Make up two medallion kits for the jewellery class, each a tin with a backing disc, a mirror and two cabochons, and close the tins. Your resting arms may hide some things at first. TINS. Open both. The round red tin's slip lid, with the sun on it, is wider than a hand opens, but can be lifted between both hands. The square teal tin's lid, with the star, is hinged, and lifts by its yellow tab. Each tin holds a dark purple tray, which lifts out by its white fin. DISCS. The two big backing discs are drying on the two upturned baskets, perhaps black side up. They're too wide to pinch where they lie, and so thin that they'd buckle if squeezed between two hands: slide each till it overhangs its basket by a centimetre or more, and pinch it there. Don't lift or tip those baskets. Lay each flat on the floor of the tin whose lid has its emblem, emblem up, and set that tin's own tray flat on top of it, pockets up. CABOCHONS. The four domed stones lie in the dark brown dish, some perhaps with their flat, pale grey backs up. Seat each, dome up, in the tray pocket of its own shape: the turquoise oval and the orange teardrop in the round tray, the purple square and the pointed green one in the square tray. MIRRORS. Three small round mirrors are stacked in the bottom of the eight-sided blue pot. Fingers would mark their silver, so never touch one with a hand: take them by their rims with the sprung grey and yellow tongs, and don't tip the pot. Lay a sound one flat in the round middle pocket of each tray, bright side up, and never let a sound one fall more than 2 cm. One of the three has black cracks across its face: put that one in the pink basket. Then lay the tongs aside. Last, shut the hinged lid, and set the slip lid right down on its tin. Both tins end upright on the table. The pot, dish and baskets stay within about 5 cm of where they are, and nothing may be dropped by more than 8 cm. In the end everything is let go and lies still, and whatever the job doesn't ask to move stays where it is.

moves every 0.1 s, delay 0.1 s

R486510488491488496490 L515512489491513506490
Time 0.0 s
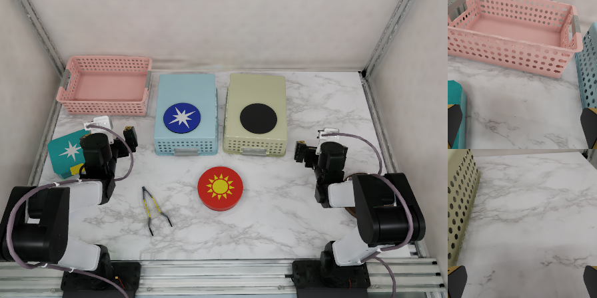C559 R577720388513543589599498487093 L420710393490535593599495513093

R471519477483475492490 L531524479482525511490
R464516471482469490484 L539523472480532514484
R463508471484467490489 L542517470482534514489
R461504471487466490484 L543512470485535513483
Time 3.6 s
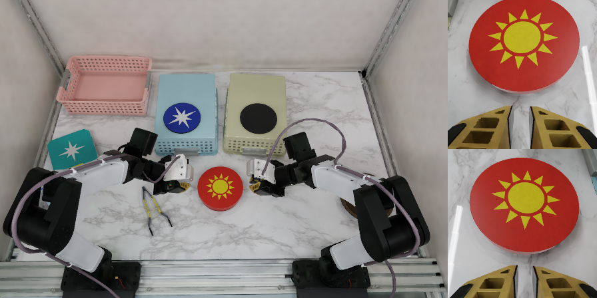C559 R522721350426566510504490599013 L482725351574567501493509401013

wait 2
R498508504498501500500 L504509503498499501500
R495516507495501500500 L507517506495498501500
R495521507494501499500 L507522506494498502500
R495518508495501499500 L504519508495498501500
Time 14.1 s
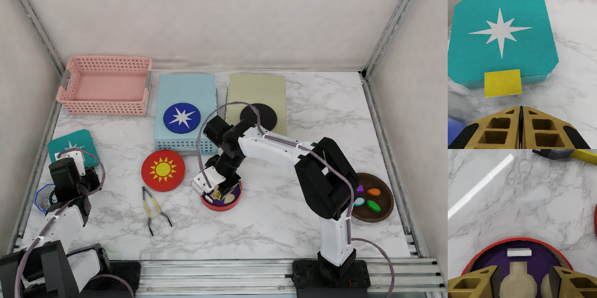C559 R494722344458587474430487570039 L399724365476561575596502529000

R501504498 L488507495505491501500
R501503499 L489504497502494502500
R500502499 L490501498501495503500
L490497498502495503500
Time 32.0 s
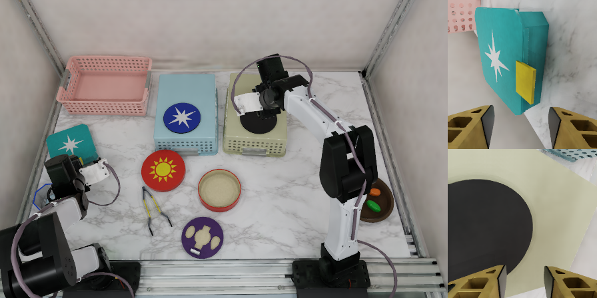C559 R530706411483584551477446581031 L392727368468564570524577441043

L499496501
L500497501
hold
hold
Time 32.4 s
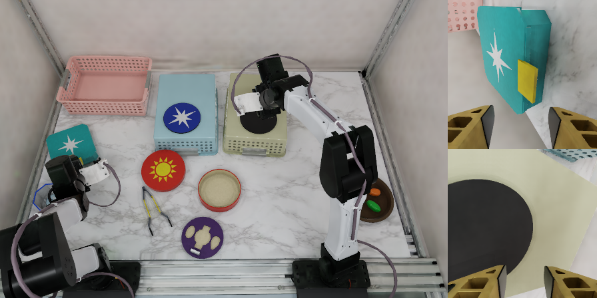C559 R530706411483584551477446581031 L392727368467563570524578442043

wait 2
L497499509502498500500
L494499518504496500500
L493505521503497500500
L491507522502498500500
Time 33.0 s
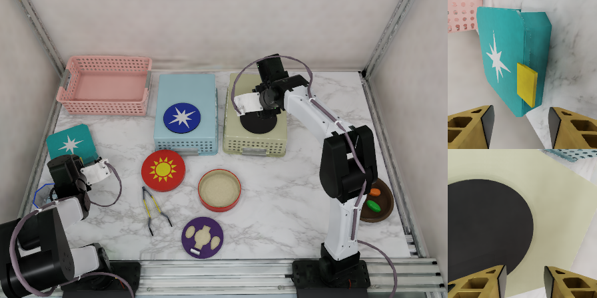C559 R530706410483584551477447581031 L392729369466563570524578442043

L490501522503499500500
L490497522503499500500
L491496518
L493497514501499500500
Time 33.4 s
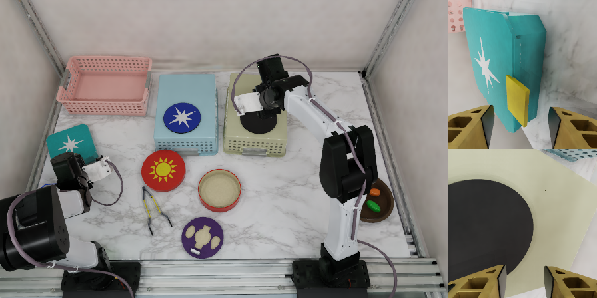C559 R530706410483584551477447581031 L391732372466564569525577441043

L495496509499499499500
L496494505497499498500
L497493502495499497500
L498494497493499497500
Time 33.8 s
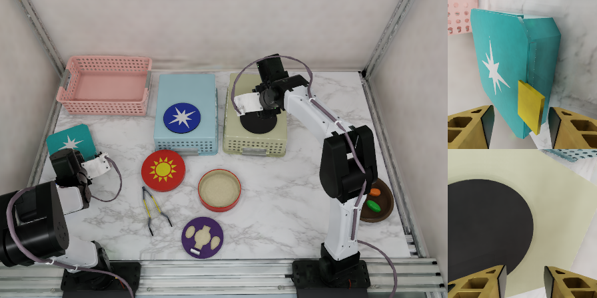C559 R530706410483584551477447581031 L390731375466564569525577441043

L499489497493499496500
L498486498492499496500
L497479501492499496500
L496475504492500496500
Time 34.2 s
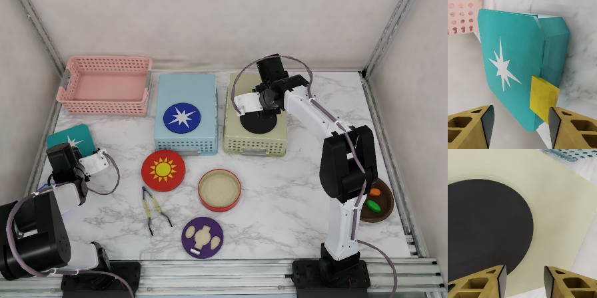C559 R530706410483584551477447581031 L390726375466566567525575439043

L495473505492500496500
L495473507492500496500
L492472510492500496500
L490471512492499496500
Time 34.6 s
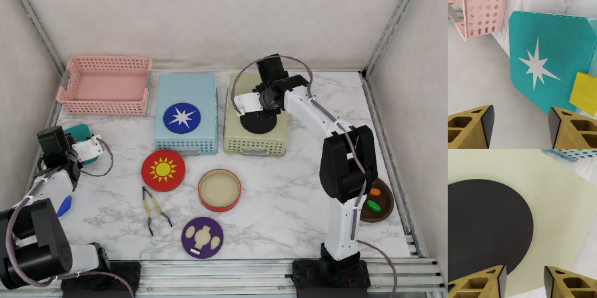C559 R530706410483584551477447581031 L388715380467567566526574438043

L487473517492499495500
L486479520491500495500
L485488523490500494500
L485490525490501494500
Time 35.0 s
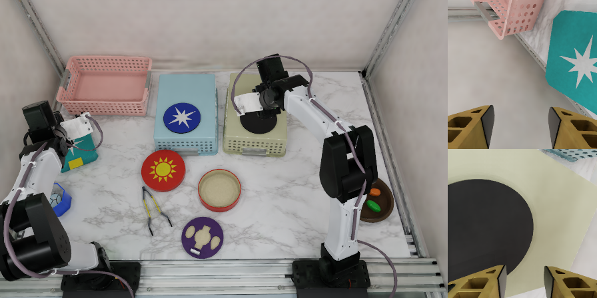C559 R530706410483584551477447581031 L383701389466567566526575439043

L485493528491501494500
L484494530492502494500
L484499530492502494500
L484503530492502494500
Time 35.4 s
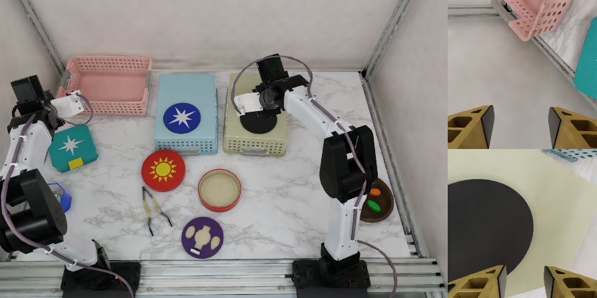C559 R530706410483584551477447581031 L377694400466568564528573437043

L485508528492502494500
L487511525491502495500
L489514521492502495500
L490515518492503495500
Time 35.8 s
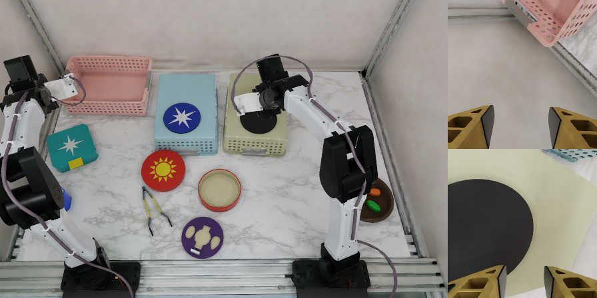C559 R530706410483584551477447581031 L372692411466570563529571436043

L491516515493502495500
L491516513493502495500
L494515507494502496500
L497515502494503496500
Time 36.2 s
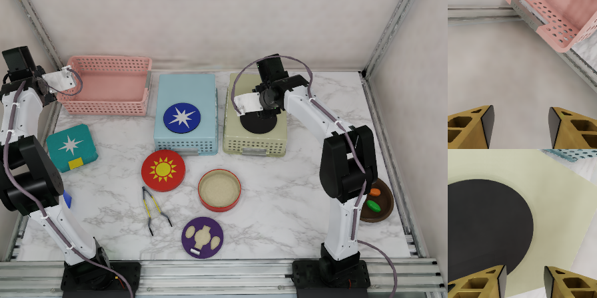C559 R530706410483584551477447581031 L369693417466571562530570435043

L499514498494503496500
L499514498494503496500
L499513499495503496500
L499513499495503496500
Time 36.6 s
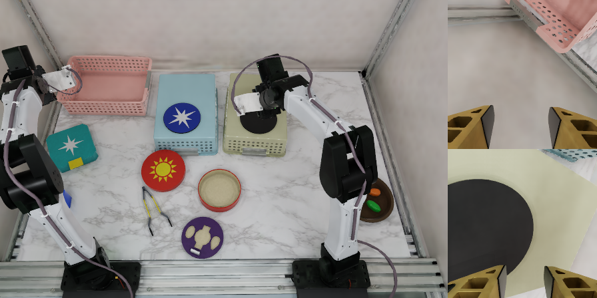C559 R530706410483584551477447581031 L369693417467572561530569434043

L499512498495502497500
L501509498496502498500
L502504499
hold
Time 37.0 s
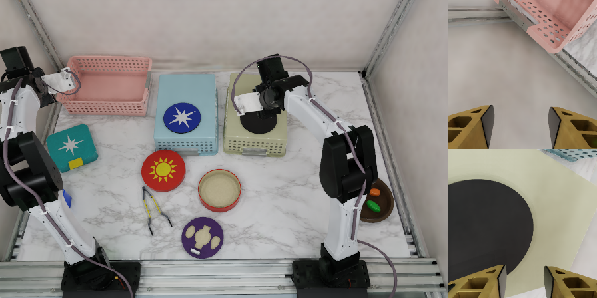C559 R530706410483584551477447581031 L368696417470575558531566431043

hold
hold
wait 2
L505495491506499502506
L511489482511499504506
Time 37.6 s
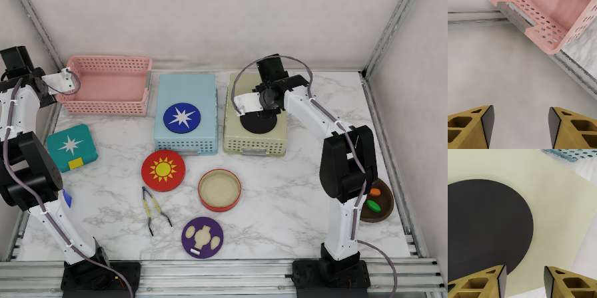C559 R530706410483584551477447581031 L369697417471576558530565430044

L519492467512499505510
L522480463515499507507
L521475462518499508510
L521480461518499508506
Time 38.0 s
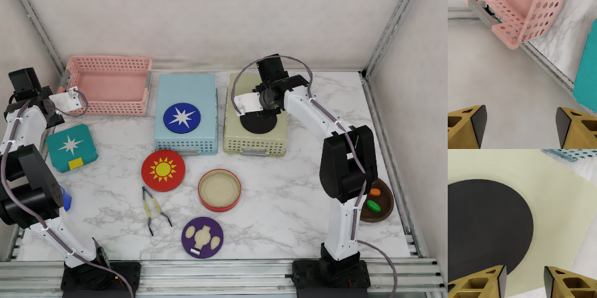C559 R530706410483584551477447581031 L375703404471576559530565431056

L523492459516499507508
L524499458515498507505
L523504457515498507500
L521506457516498507500
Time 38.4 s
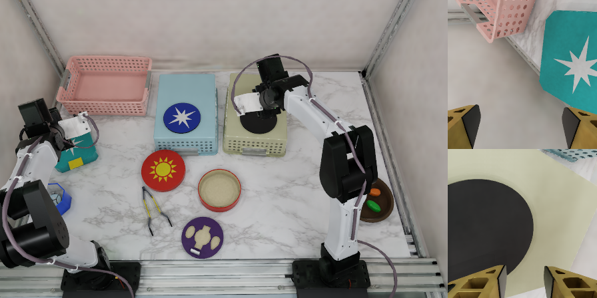C559 R530706410483584551477447581031 L384707387470571564527571435064

L516508463517497507500
L512509470517497507500
L506514484514497506500
L501517494511497504500
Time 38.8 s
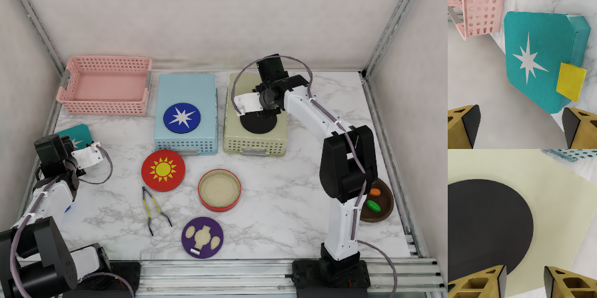C559 R530706410483584551477447581031 L391717373469566568525575439064

L499515498507497503500
L499516497503497502500
L499507497503497502500
L499500498504497502500
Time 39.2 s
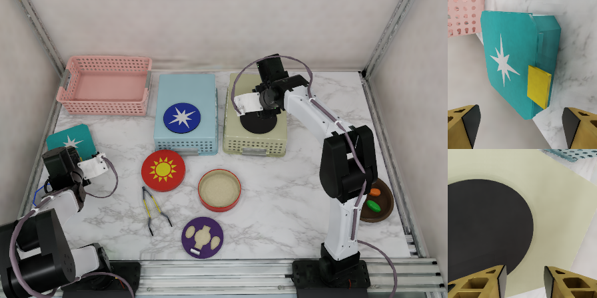C559 R530706410483584551477447581031 L392725371469566568525575438064

L498496499505497502500
L499496499505497502500
L499497498504497502500
L499497498504497502500
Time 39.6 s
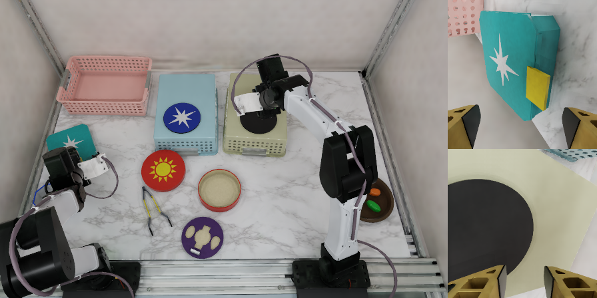C559 R530706410483584551477447581031 L392726371469566569524575439064

L499497498504497502500
L498495500504498501500
L498493502503498501500
L498494502
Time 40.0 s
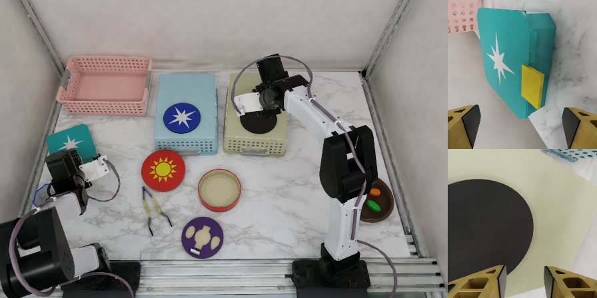C559 R530706410483584551477447581031 L392726370467564569525576440064

L499495501
L500496501
L500498501
hold
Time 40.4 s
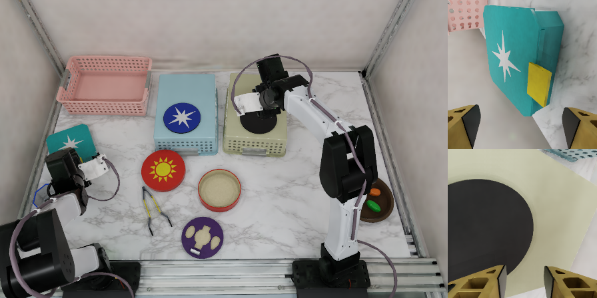C559 R530706410483584551477447581031 L391725370466563570525578442064

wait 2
L499501506501500500500
L496501511502499501500
L495505515
L493508516501500500500
L492505517
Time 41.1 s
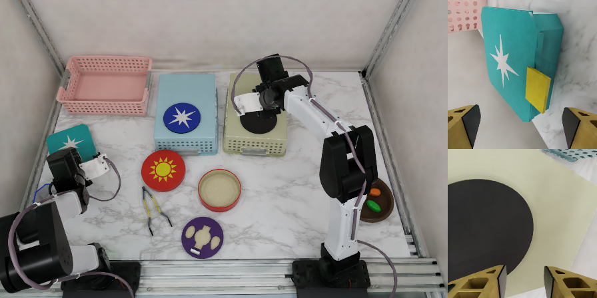C559 R530706410483584551477447581031 L391727372466563569525577442064

L491501518
L492500517502500501500
L493500515
L494500512
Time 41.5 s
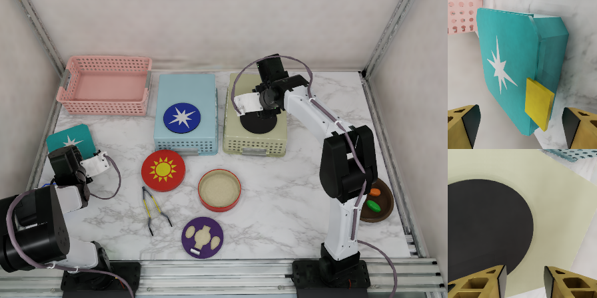C559 R530706410483584551477447581031 L390729375465563569525578442064

L494500510
L495501508
L496501506
L496500505
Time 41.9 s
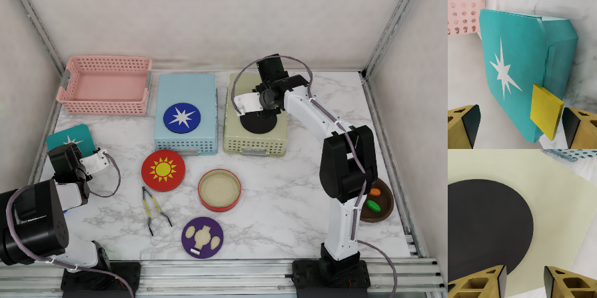C559 R530706410483584551477447581031 L389729377465562570525578443064

L497500505
L497501505
L497501505
L497500503
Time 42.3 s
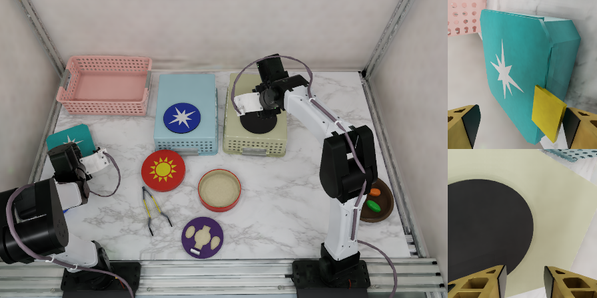C559 R530706410483584551477447581031 L389729378465562570525578443064

L498500501
hold
hold
hold
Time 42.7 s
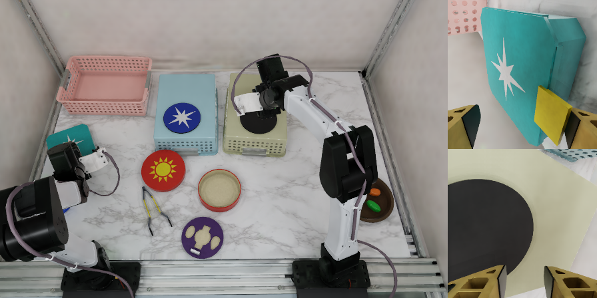C559 R530706410483584551477447581031 L388729378465562570525578443064

hold
hold
hold
L501498500499501499500
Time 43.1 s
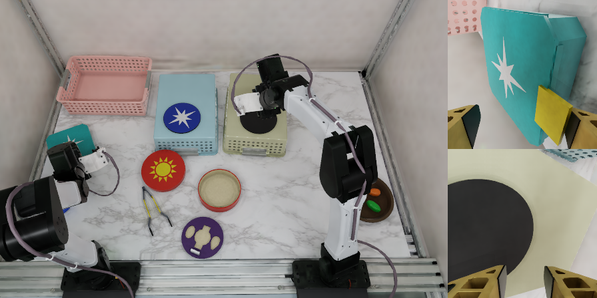C559 R530706410483584551477447581031 L388729378465562570525578443064

L501496499
L501494498
L502492497
L501488497
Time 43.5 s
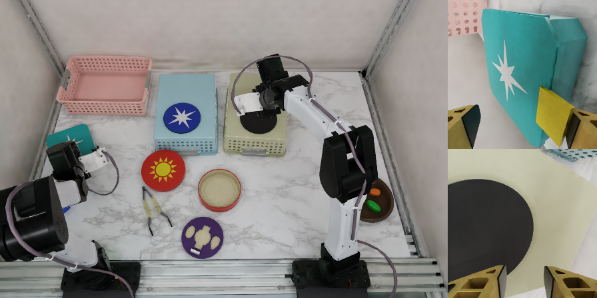C559 R530706410483584551477447581031 L388729379465563570525578442064

L501485497
L501483498
L501482498500500500500
L500481499
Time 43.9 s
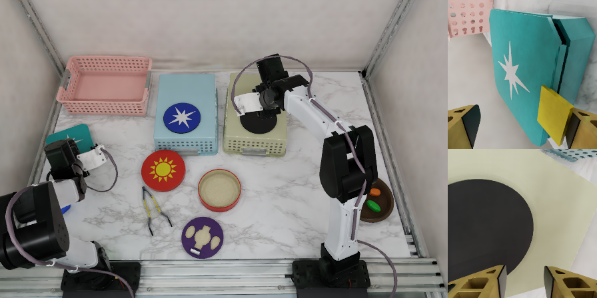C559 R530706410483584551477447581031 L388726379466563570524578442064

L500480500501499501500
L500478501
L499477501502499501500
L498475502
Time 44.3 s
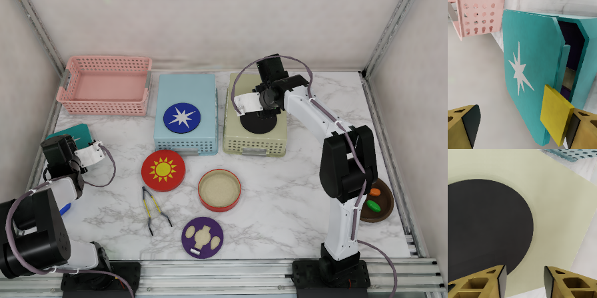C559 R530706410483584551477447581031 L387721380465562571524579443064

L498474502502499501500
L498474503
L497475503501499501500
L497476504501499501500
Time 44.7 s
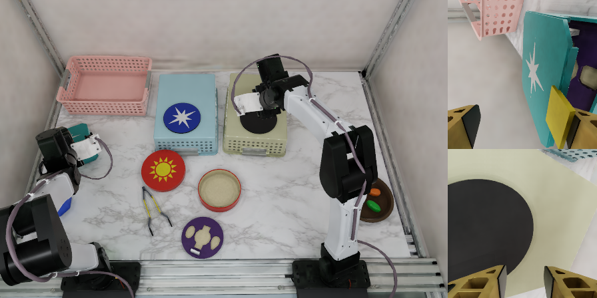C559 R530706410483584551477447581031 L386714382465559572523581445064

L497478503501499501500
L496478503501499501500
L496478504501499501500
L496480504501499501500
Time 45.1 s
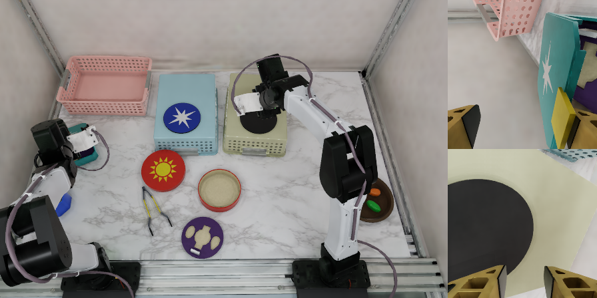C559 R530706410483584551477447581031 L385708386464557574522582447064

L496483504501499501500
L496487503501499501500
L496491503
L497495501
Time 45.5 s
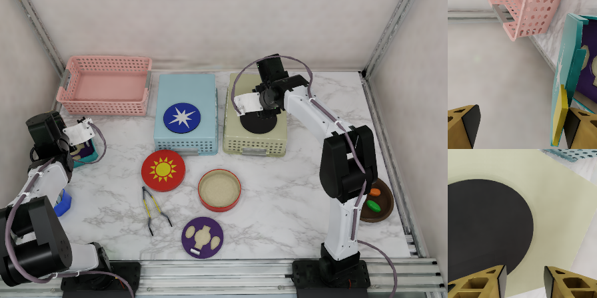C559 R530706410483584551477447581031 L384702388463554576521584450064

L498499499
L499502497
L500504497
L500504497
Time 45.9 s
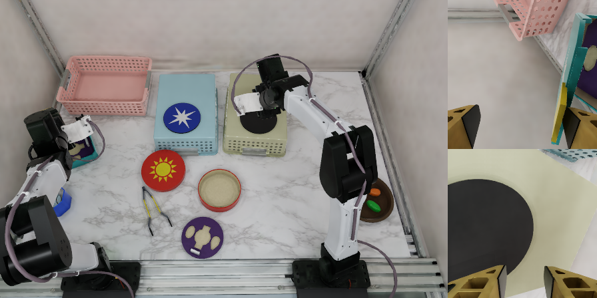C559 R530706410483584551477447581031 L383701389463553576521585451064

L500504497
L500504497
L500504497
L500503497
L500502498
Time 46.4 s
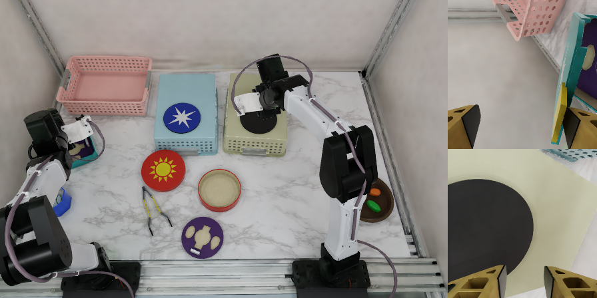C559 R530706410483584551477447581031 L383701389463554575521584450064

hold
hold
hold
hold
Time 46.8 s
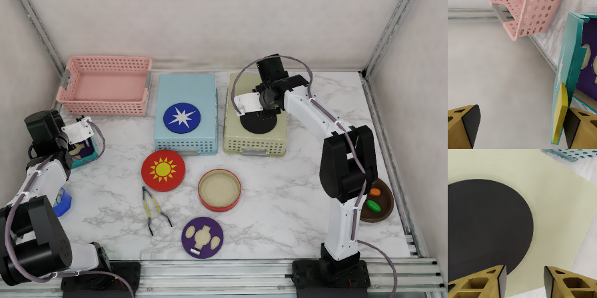C559 R530706410483584551477447581031 L383702389463555575522583449064

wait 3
L498496503
L496494506501500501500
L495492509502500501500
L494492511
L494493512502500501500
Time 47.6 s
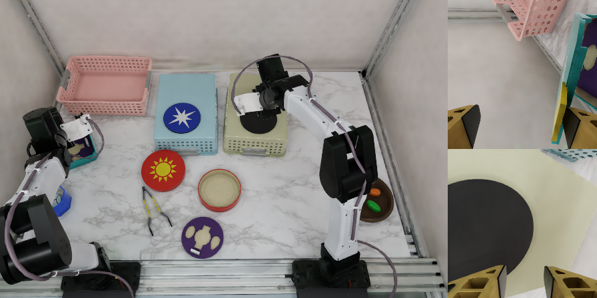C559 R530706410483584551477447581031 L383700390463554575521584450064

L493493512503500502500
L493494513503501502500
L492494514503501502500
L491491517505501502500
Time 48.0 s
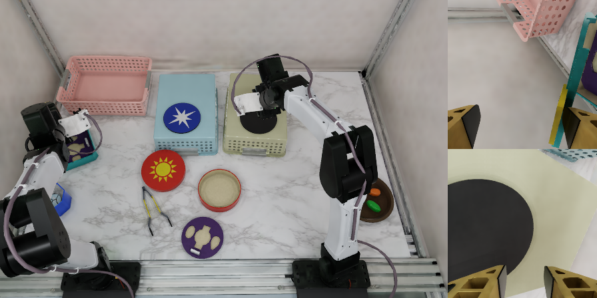C559 R530706410483584551477447581031 L381699393463554575521584450064

L491490518505500503500
L491492519505501503500
L491495519505501503500
L491498519505501502500
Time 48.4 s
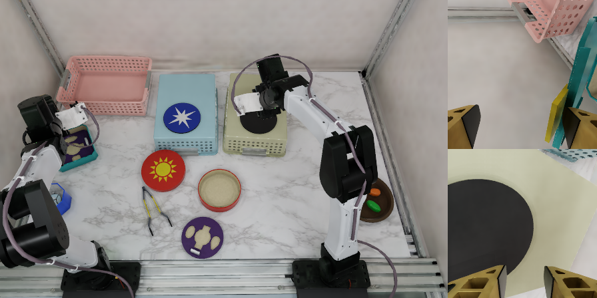C559 R530706410483584551477447581031 L378696398461551577520586453064

L491501518504501502500
L491503518503501502500
L492506517502501501500
L492508517502501501500
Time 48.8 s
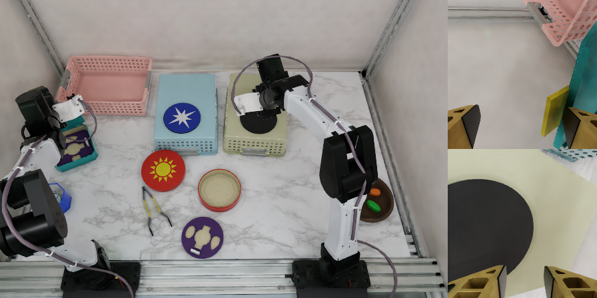C559 R530706410483584551477447581031 L376693404460546579518589458064

L492510516
L493512516501501501500
L493514515501502501500
L493515515
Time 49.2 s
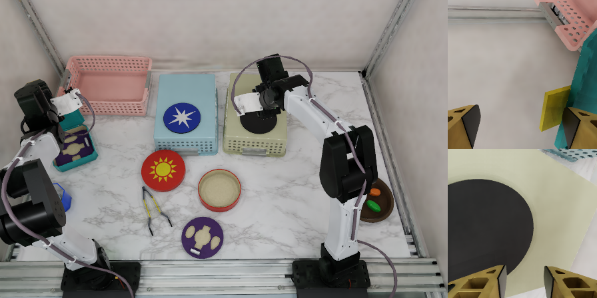C559 R530706410483584551477447581031 L373691409459542581516591462064

L493517514500502501500
L495517513
L497508514503502501500
L497498515505502502500
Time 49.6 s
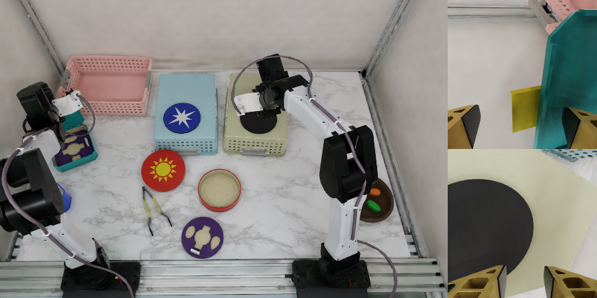C559 R530706410483584551477447581031 L371698411458545579517589458064

L496494515505502502500
L497494512505502502500
L499495510505502501500
L500496507504502501500
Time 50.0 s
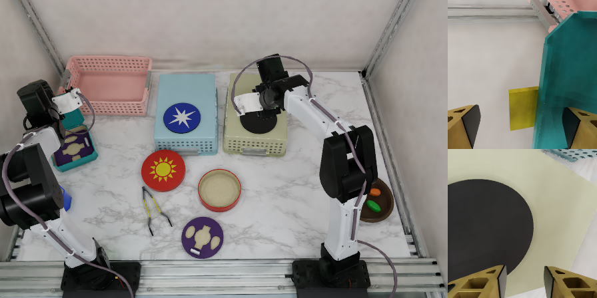C559 R530706410483584551477447581031 L369698414458544579517590459064

L500497507504502501500
L500496507504502501500
L500497506504502501500
L500497506503502501500
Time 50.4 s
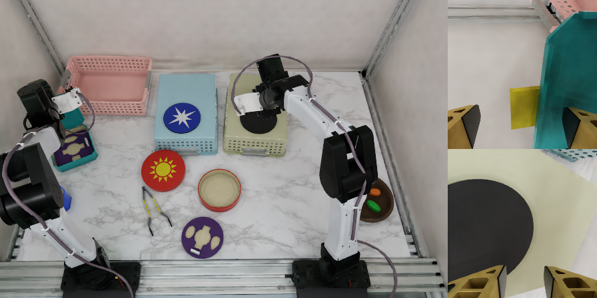C559 R530706410483584551477447581031 L369698415458543580516590460064

L501496504503502501500
L501497502
L501498501
hold
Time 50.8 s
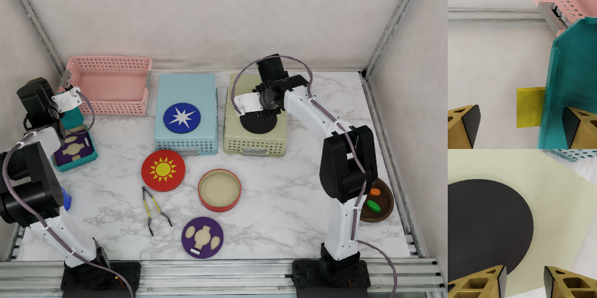C559 R530706410483584551477447581031 L369697416459540582515591462064

L500502499
L500503499
L500503499
L500503499
L500503499
L500503499
L500503499
L500503499
L500503499
L500503499
L500503499
L500503499
L500502499
L500502499
L500502499
L500502499
R501503518501502501500 L502502495
R502506537502504501500 L504503492
R502509554504505502500 L507504486
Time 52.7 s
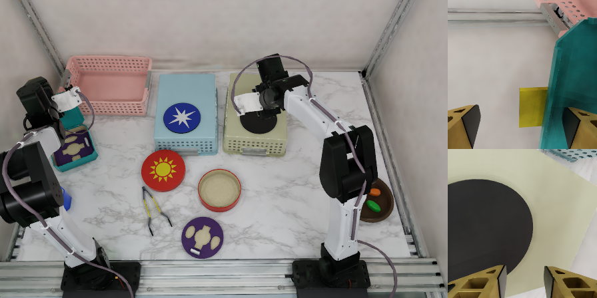C559 R529705412483584552477446581031 L369697416459540582515592463064

R505515560504505502500 L509502481
R507525540500504500500 L512493476
R505528523498503499500 L513480473505500502500
R502525510497501499500 L515472471506500502500
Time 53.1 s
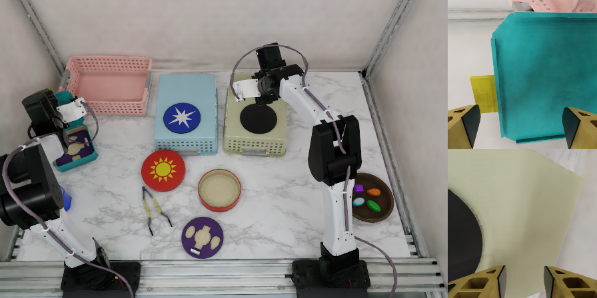C559 R530709427484582555481443580031 L372705410461547579517588457065

R500521508497501499500 L517470471507500503500
R499519508 L512474480506500502500
R499520508497501499500 L508481489505499502500
R499520505497500499500 L503486495504499502500
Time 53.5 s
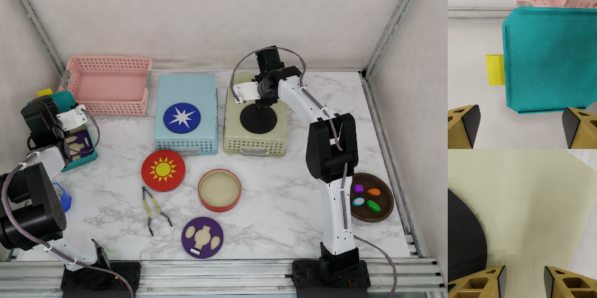C559 R530714427485584553481445582031 L375700402460544581516590459065

R499519502497500499500 L503488496503499501500
R499516495496500499500 L502488496503499501500
R499515489495499499500 L502487497504499501500
R498515483495499499500 L502488497503499501500
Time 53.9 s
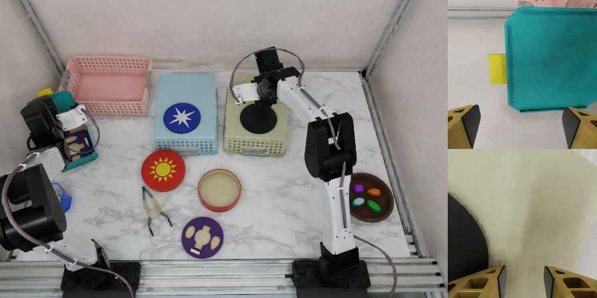C559 R530715428485584552481446582031 L376700402460543581516590460065

R498515477494498498500 L502491498
R498515471492498497500 L501494500
R497515469491497497500 L501498500
R497516468491497497500
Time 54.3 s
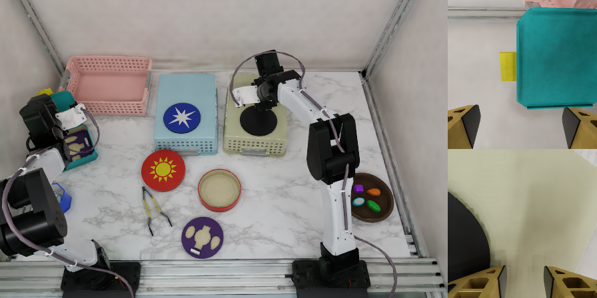C559 R530715425485584552480446582031 L376697401460541582515591461065

R498515467491497497500
R498515467490498497500
R498516467490498497500
R499511473492498497500
